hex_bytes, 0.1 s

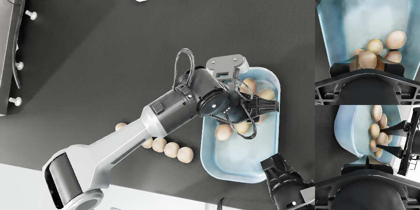R -106 623 49, -31 57 76, -24 -82 52, 0. L -165 653 156, 5 100 3, -99 5 11, 37. Camera 693, -50 83 26, 86 52 0

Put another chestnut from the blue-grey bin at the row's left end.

800800800800800800FFF7FC7FA73C84F7C4800CC4
